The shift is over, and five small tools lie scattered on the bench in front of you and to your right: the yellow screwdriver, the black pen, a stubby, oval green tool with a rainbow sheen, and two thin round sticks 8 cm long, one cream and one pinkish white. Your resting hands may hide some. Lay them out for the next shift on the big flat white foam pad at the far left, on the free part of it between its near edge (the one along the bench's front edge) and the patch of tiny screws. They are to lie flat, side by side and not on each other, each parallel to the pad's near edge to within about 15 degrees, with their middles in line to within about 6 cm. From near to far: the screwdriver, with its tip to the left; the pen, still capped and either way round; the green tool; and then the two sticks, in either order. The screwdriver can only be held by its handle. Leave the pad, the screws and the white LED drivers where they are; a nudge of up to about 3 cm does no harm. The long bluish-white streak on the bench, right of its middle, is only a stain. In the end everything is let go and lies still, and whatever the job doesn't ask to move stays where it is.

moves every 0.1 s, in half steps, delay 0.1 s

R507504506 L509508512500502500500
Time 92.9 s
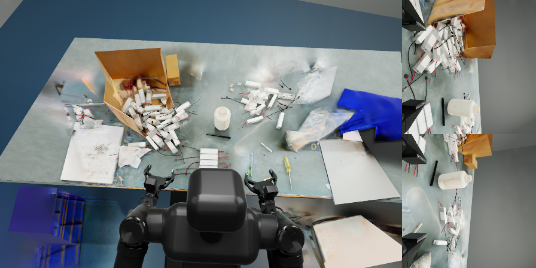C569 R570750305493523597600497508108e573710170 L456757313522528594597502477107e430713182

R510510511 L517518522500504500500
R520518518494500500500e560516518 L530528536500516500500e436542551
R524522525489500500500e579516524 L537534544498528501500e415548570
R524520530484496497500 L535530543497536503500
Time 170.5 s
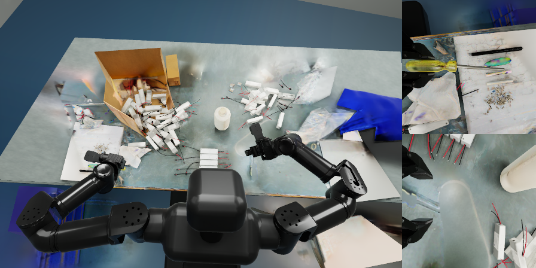C569 R574779334492596525595500532069e631697268 L389780313480598505521499598021e376679243

L431516474498486501490
L433518474500488500490
L432520472498490501490
L434524471498492501490
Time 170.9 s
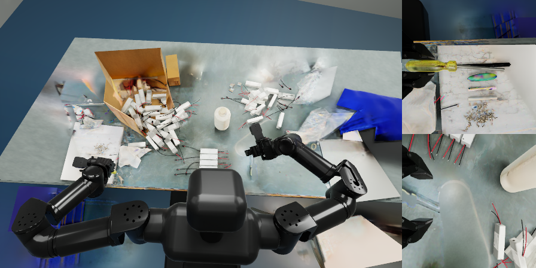C569 R574779334492596525595500532069e631697268 L377783309480598504514499599021e376677240

L437524474
L460516478
L473522484
L479530489
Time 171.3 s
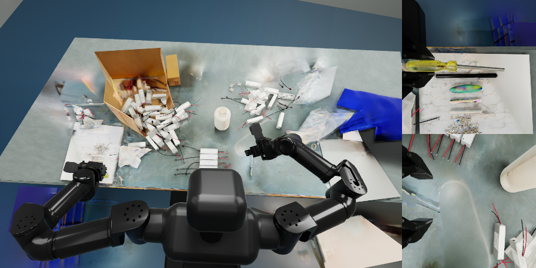C569 R574779334492596525595500532069e631697268 L367786306479598503512499599021e376676239

L478532487
L483526487
L490516491
L498514494
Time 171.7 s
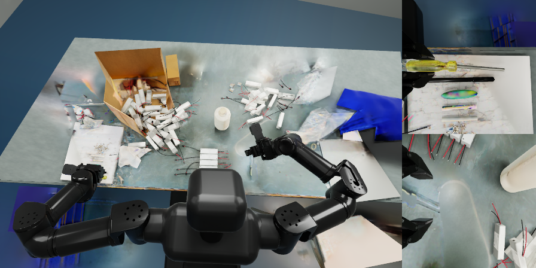C569 R574779334492596525595500532069e631697268 L363791304479598503512500599021e376677240

L503518497
L503520497
L500518496
L499518496
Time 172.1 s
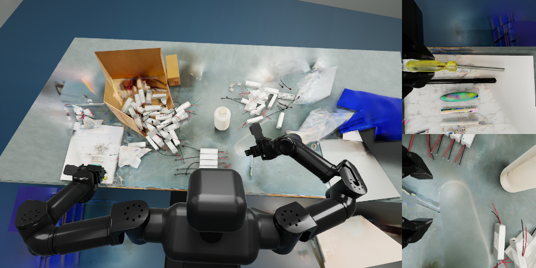C569 R574779334492596525595500532069e631697268 L363794304479598503512499599021e376678242

L499518496
L500512496
L500506496e500508496
L500504496
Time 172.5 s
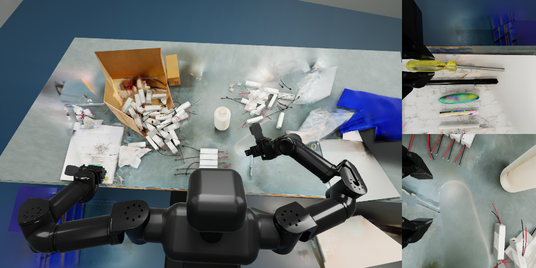C569 R574779334492596525595500532069e631697268 L363796304479598503512500599021e376679243

hold
hold
hold
L500500500500498500514
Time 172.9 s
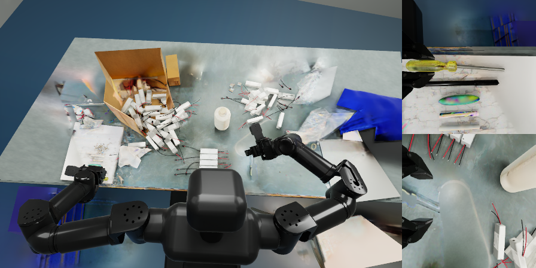C569 R574779334492596525595500532069e631697268 L363797303479598503512500599021e376680242

L500500500500498500507
L500500500500498500505
hold
hold
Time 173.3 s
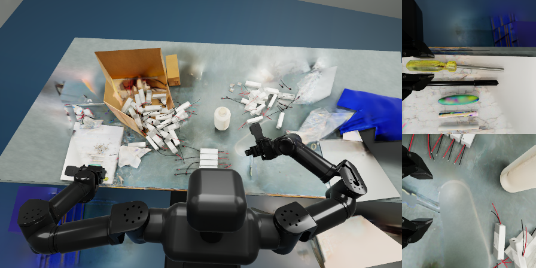C569 R574779334492596525595500532069e631697268 L363796303479598502511500599027e376680242

hold
L500498500
L500494500
L501480502
L501466502
L507448508502502499505
L515438512502502499505
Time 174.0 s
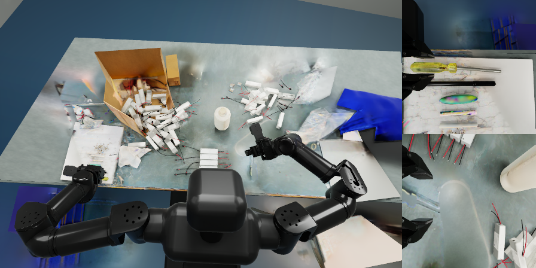C569 R574779334492596525595500532069e631697268 L363792303479598501510501599028e376678239

L526436518503500501525
L533438520503500501522
L538440522502502499531
L538442522502502499520
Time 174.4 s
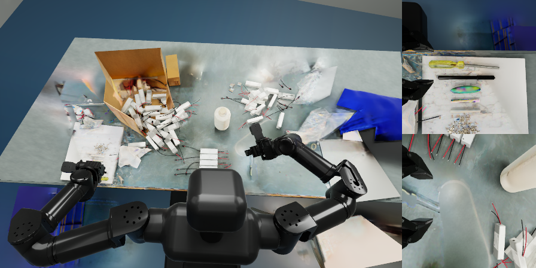C569 R574779334492596525595500532069e631697268 L369779305479598501511501599057e377676234

L534452522503500501512
L528460517
L515478512
L505490507
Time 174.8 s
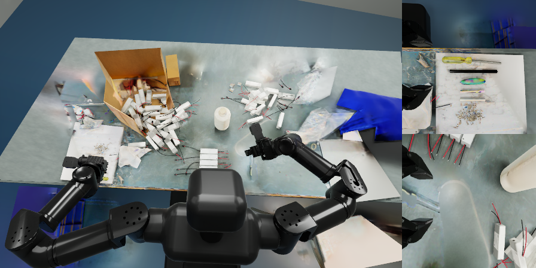C569 R574779334492596525595500532069e631697268 L375771308479598502511500599068e377675233

hold
hold
hold
hold
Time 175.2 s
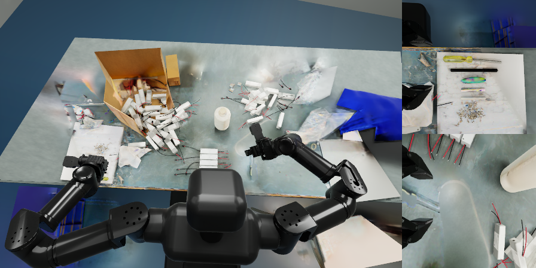C569 R574779334492596525595500532069e631697268 L375771308479598502511500599068e377675233

hold
hold
hold
hold
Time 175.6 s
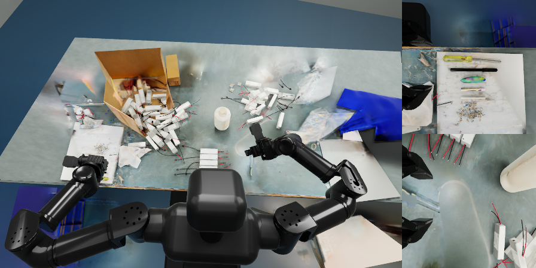C569 R574779334492596525595500532069e631697268 L375771308479598502511500599068e377675233

hold
hold
hold
hold
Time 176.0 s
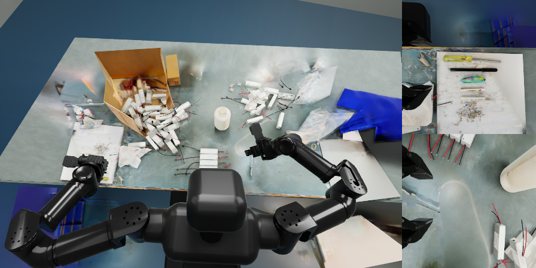C569 R574779334492596525595500532069e631697268 L375771308479598502511500599068e377675233

done
